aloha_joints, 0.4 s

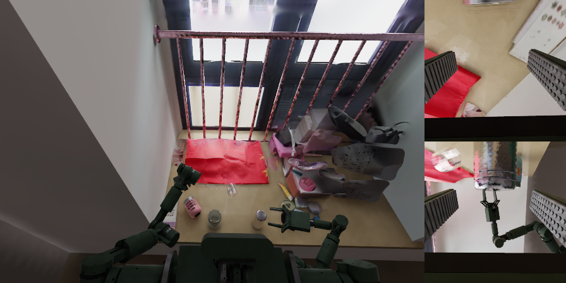R joints 117 -97 128 83 57 -114 -85, 382 -274 166, 25 93 -26, -96 26 0, 84. L joints -125 -114 111 -65 16 100 120, 571 254 115, 18 10 -98, -55 84 -2, 83. Camera -74 51 1304, 67 1 -74, 2 -100 0
[-2.190, -1.987, 1.929, -1.139, 0.281, 1.742, 2.101, 0.97, 2.044, -1.688, 2.232, 1.453, 0.990, -1.986, -1.475, 0.99]

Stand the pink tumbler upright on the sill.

[-2.174, -1.954, 1.779, -1.282, 0.056, 1.863, 2.205, 1.00, 2.044, -1.688, 2.232, 1.453, 0.990, -1.986, -1.475, 1.00]
